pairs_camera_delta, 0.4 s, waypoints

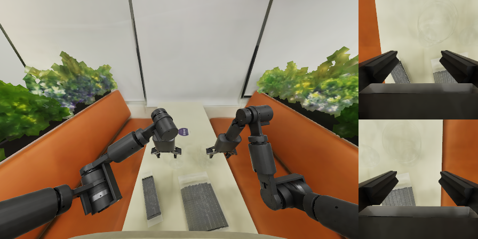R 219 208 682, -1 65 76, 100 1 0, 78. L -67 208 684, 0 65 76, 100 0 -1, 78. Base. Camera 703, 0 -85 -53

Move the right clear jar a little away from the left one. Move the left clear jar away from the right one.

R: position x=+0 y=+0 z=+0 rotation rx=+0.0 ry=-0.1 rz=+0.0 | L: position x=+0 y=+0 z=+0 | base forward=+20 left=-1 turn_left=+0.1
